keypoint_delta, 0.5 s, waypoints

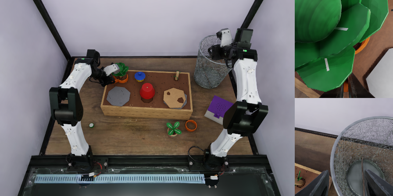R 333 616 669, -24 57 78, 96 2 28, 41. L -201 803 611, 46 85 25, 52 -3 -86, 5. Camera 938, 0 85 53, 100 0 0

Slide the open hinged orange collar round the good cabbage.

R442529463492482505481481510 L500509503492499514496498504
